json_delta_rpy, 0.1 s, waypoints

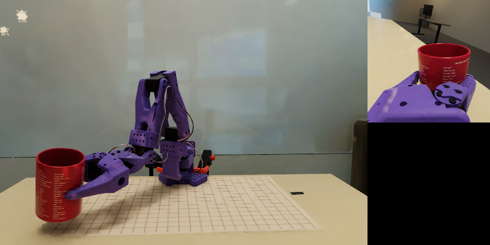R 246 -146 67, 86 -49 -14, -46 -86 21, 67. Camera 659 58 216, -99 -8 -12, -8 100 -1

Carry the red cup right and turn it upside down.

{"arm": {"position": {"x": 0.5, "y": -2.3, "z": -10.9}, "rotation": {"roll": -20.5, "pitch": 14.9, "yaw": 0.8}, "grip": 0.23}}
